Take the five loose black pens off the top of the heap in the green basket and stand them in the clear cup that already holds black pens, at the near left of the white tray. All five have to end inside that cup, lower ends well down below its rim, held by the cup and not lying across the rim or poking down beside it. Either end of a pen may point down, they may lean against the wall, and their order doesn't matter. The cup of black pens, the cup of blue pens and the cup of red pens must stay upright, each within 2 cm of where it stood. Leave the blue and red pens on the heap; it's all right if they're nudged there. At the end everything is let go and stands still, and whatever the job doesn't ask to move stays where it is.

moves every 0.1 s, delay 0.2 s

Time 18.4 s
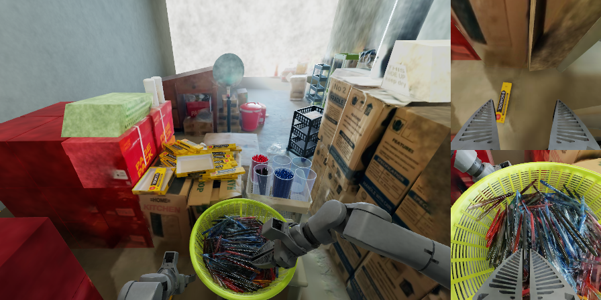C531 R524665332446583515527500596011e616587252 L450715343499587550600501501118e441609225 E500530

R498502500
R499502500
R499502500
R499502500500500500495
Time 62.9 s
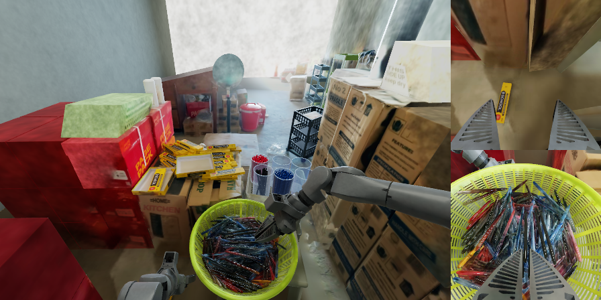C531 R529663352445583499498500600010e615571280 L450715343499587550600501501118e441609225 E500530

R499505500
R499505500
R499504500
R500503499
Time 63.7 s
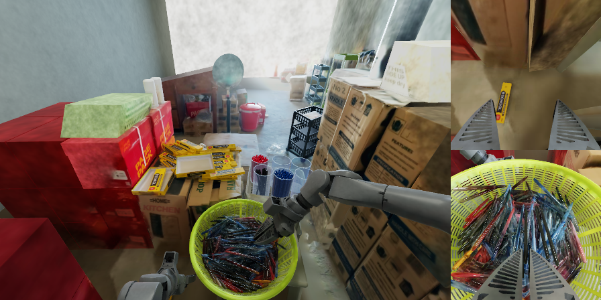C531 R528666352444583499498500600008e614572280 L450715343499587550600501501118e441609225 E500530

R500501499500500500495
R501502499500500500495
R501502499500500500508
R500502499
R501502499
R501502499
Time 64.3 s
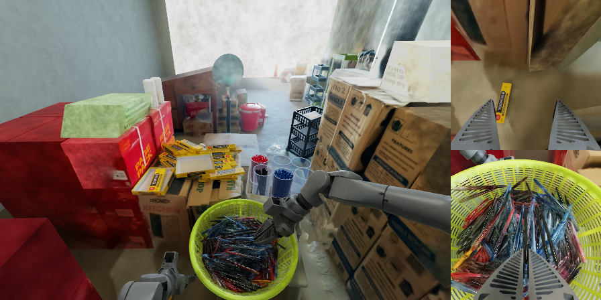C531 R528666352444583499498499600006e614572280 L450715343499587550600501501118e441609225 E500530

R501501499
R501501499
R501502499
R501502499
R500501499
R500501499
R501502499
R501502499
R501502499
R501490499
R501479499
R502465503
R502456509
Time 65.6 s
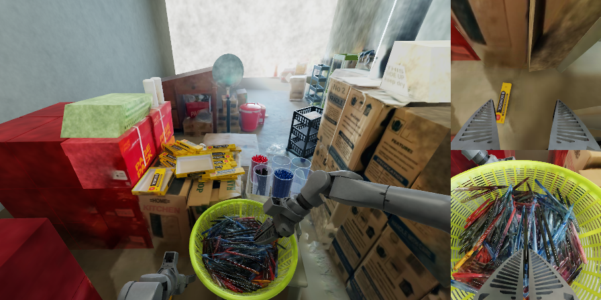C531 R528665351444583499497500600006e615571280 L450715343499587550600501501118e441609225 E500530

R501470508
R501487505
R500496501
R500496501
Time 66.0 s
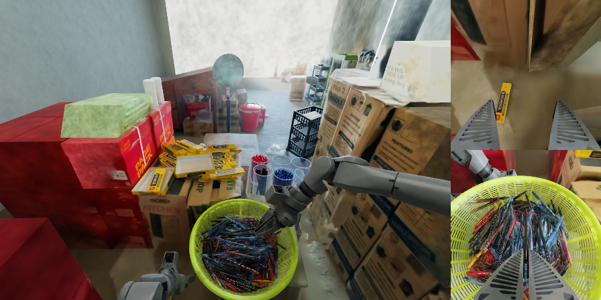C531 R529654353445583499497499600006e617567281 L450715343499587550600501501118e441609225 E500530

R499496501
R499496501
R499496501
R499497501
R499497501
R500497502
R500497502
R500497501
R500497501
R501485510
R503473518
R506456531503499499500
R508446538506498498500
R510443545515492493500
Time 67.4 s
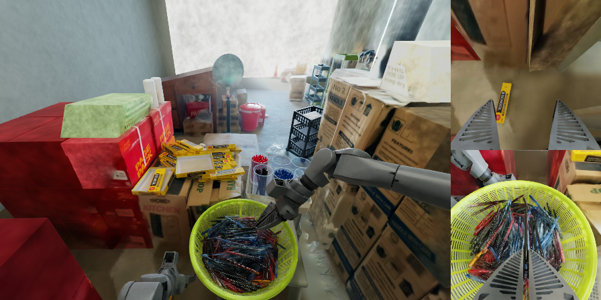C531 R530647356445583498497500600006e617564283 L450715343499587550600501501118e441609225 E500530

R511446545522487489500
R507451539524483488500
R506459533523482487500
R507464532521482485500
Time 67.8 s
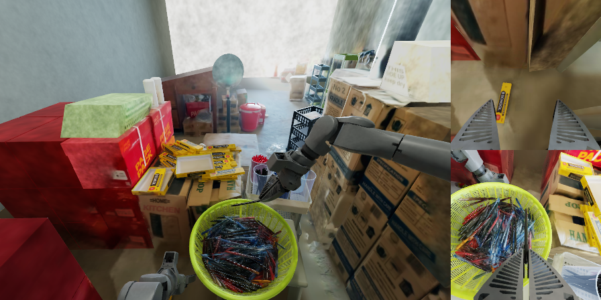C531 R534627372454588511483480596006e616556290 L450715343499587550600501501118e441609225 E500530

R507464532521482484500
R506464533520481483500e496472513
R506466533519481482500e494471514
R507460540519481481500
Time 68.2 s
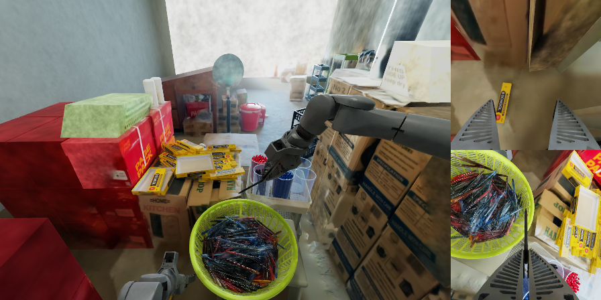C531 R538614385469591527454460580006e615549294 L450715343499587550600501501118e441609225 E500530

R507463540518482480500
R508471539515482478500
R508473539514483477500
R509476543513484477500e479473518
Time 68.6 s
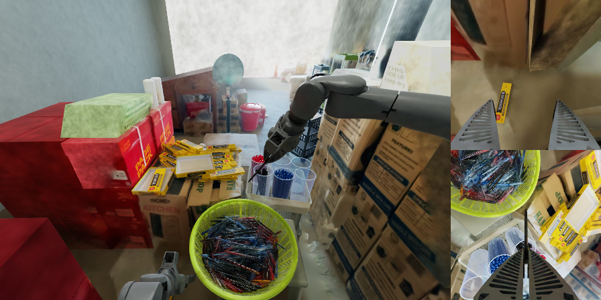C531 R542601400485588544426460554006e611540299 L450715343499587550600501501118e441609225 E500530

R509479547512485477500e476474518
R508484549510489482500
R505498544507492488500
R503519528503496493500
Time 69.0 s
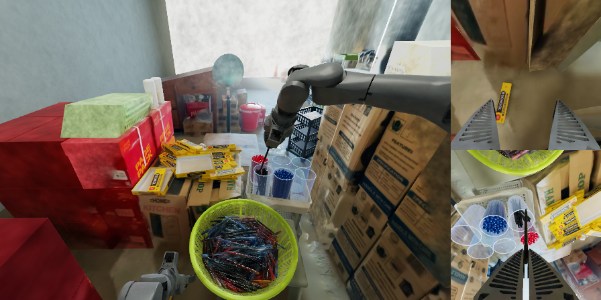C531 R547594418501582558407480531006e603532306 L450715343499587550600501501118e441609225 E500530

R500530516501498497500
R497543505
R497549499
R496553497
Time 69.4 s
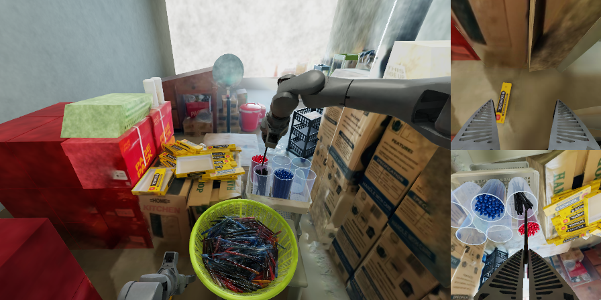C531 R548600429505578562404486525007e596534310 L450715343499587550600501501118e441609225 E500530

R494554496
R495552496
R496550497
R497542497
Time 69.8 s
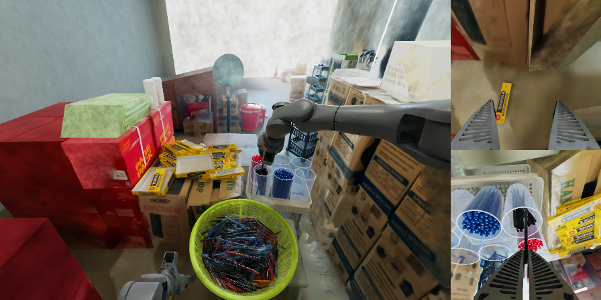C531 R546620428505578562404486525007e594543309 L450715343499587550600501501118e441609225 E500530

R497535497
R498525499
R499519499
R500510500
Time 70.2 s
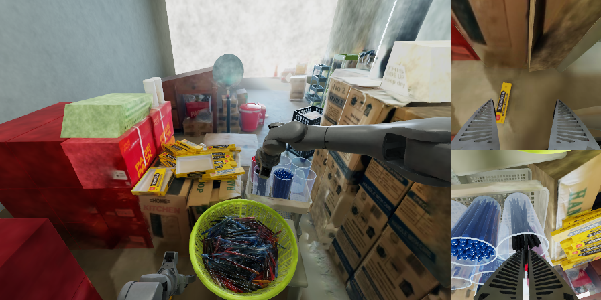C531 R545634427505579562404486525007e592550308 L450715343499587550600501501118e441609225 E500530

R501505500
hold
hold
hold
